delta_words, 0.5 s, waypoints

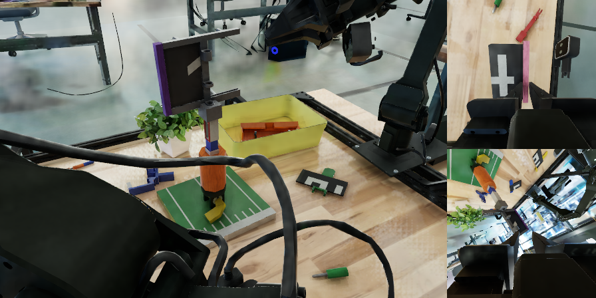R 65 117 451, -90 42 -11, -15 -53 -84, 20. L 10 373 137, 37 92 16, 53 -6 -84, 9. Camera 452, 0 55 83, 100 0 0

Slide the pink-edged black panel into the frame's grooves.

R right 15 up 5 near 12 tipnear 41 cw 19 tipright 3 open 7 L right 63 up 64 away 114 tipaway 20 ccw 19 tipright 16 close 9
